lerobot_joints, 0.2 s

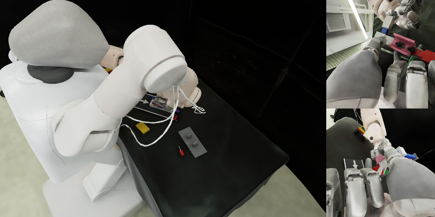R joints 147 -15 -84 114 65 27 -16, 349 -43 256, -22 97 -10, 4 11 99, 31, tips -46 -77 199, -43 -115 198, -22 -78 97, -3 -80 91, 16 -85 80. L joints 51 -46 18 89 -14 26 8, 411 16 240, -31 -86 41, 64 -51 -58, 34, tips -45 76 196, -43 118 197, -25 78 97, -3 80 93, 15 86 83. Camera -18 -594 950, 36 49 -79, 80 -61 -1
{"right_j1.pos": 147.0, "right_j2.pos": -14.6, "right_j3.pos": -84.5, "right_j4.pos": 114.3, "right_j5.pos": 64.6, "right_j6.pos": 27.4, "right_j7.pos": -16.3, "right_grip.pos": 33, "right_thumb_x.pos": -45.8, "right_thumb_y.pos": -76.9, "right_thumb_z.pos": 199.3, "right_index_x.pos": -43.0, "right_index_y.pos": -114.9, "right_index_z.pos": 197.9, "right_middle_x.pos": -21.8, "right_middle_y.pos": -78.3, "right_middle_z.pos": 97.3, "right_ring_x.pos": -2.6, "right_ring_y.pos": -79.6, "right_ring_z.pos": 90.7, "right_little_x.pos": 15.7, "right_little_y.pos": -85.5, "right_little_z.pos": 80.2, "left_j1.pos": 50.6, "left_j2.pos": -45.7, "left_j3.pos": 18.4, "left_j4.pos": 88.7, "left_j5.pos": -14.2, "left_j6.pos": 25.7, "left_j7.pos": 7.9, "left_grip.pos": 34, "left_thumb_x.pos": -44.9, "left_thumb_y.pos": 75.9, "left_thumb_z.pos": 196.1, "left_index_x.pos": -43.5, "left_index_y.pos": 118.5, "left_index_z.pos": 196.7, "left_middle_x.pos": -24.6, "left_middle_y.pos": 78.4, "left_middle_z.pos": 97.5, "left_ring_x.pos": -2.9, "left_ring_y.pos": 80.1, "left_ring_z.pos": 93.4, "left_little_x.pos": 15.0, "left_little_y.pos": 85.5, "left_little_z.pos": 82.9}

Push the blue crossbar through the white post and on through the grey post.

{"right_j1.pos": 147.1, "right_j2.pos": -14.7, "right_j3.pos": -84.7, "right_j4.pos": 114.6, "right_j5.pos": 64.4, "right_j6.pos": 27.4, "right_j7.pos": -15.8, "right_grip.pos": 35, "right_thumb_x.pos": -46.6, "right_thumb_y.pos": -77.0, "right_thumb_z.pos": 199.1, "right_index_x.pos": -42.8, "right_index_y.pos": -114.4, "right_index_z.pos": 197.7, "right_middle_x.pos": -21.8, "right_middle_y.pos": -78.3, "right_middle_z.pos": 97.3, "right_ring_x.pos": -2.6, "right_ring_y.pos": -79.6, "right_ring_z.pos": 90.7, "right_little_x.pos": 15.7, "right_little_y.pos": -85.5, "right_little_z.pos": 80.2, "left_j1.pos": 50.6, "left_j2.pos": -45.7, "left_j3.pos": 18.4, "left_j4.pos": 88.7, "left_j5.pos": -14.2, "left_j6.pos": 25.7, "left_j7.pos": 7.9, "left_grip.pos": 36, "left_thumb_x.pos": -44.8, "left_thumb_y.pos": 76.2, "left_thumb_z.pos": 196.1, "left_index_x.pos": -43.4, "left_index_y.pos": 118.3, "left_index_z.pos": 196.6, "left_middle_x.pos": -24.7, "left_middle_y.pos": 78.4, "left_middle_z.pos": 97.4, "left_ring_x.pos": -2.9, "left_ring_y.pos": 80.1, "left_ring_z.pos": 93.4, "left_little_x.pos": 15.0, "left_little_y.pos": 85.5, "left_little_z.pos": 82.9}
